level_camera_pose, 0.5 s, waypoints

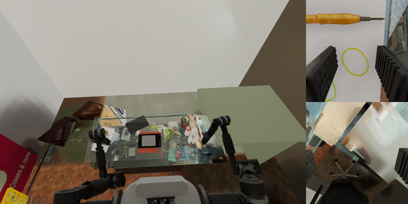R 425 1172 547, 0 100 0, 71 0 70, 80. L -445 1230 551, 4 98 20, 98 0 -18, 38. Camera 1268, -1 77 64, 100 2 0
R606793387500600500571500570080 L389808388504598520598500482038

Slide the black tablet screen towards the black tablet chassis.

L388800388504598520598500482052
